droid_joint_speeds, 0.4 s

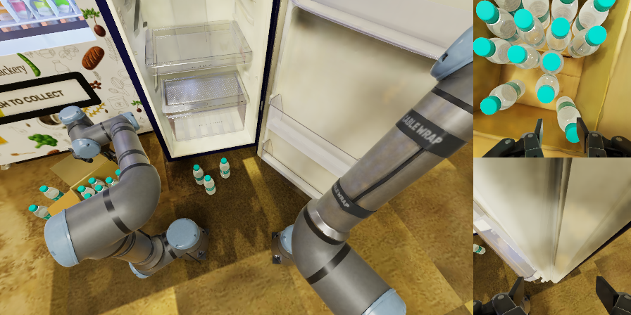R joints -140 -76 -45 -130 112 -45, 151 -451 723, 48 1 -88, -1 -100 -2, 88. L joints 125 -90 107 -107 -90 -120, 312 605 219, 0 0 -100, 42 91 0, 46. Camera -179 -5 1087, 52 4 -85, 5 -100 -1

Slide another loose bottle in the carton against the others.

[0.00, 0.00, 0.00, 0.00, 0.00, 0.00, 0.00, -0.03, 0.10, -0.02, -0.08, 0.00, -0.60, 0.48]
